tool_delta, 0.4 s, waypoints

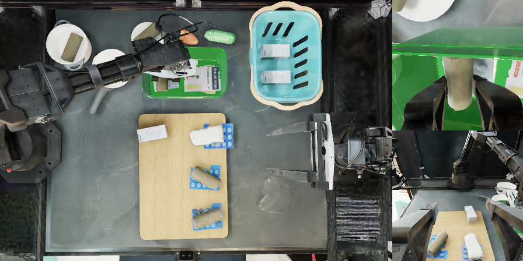R 164 576 -23, -100 0 -3, -3 -1 100, 63. L -83 837 186, -25 97 -2, 97 25 0, 28. Camera 868, 2 100 4, 100 -2 0

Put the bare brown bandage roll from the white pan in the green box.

R500500500500500500500 L499500499500500500513
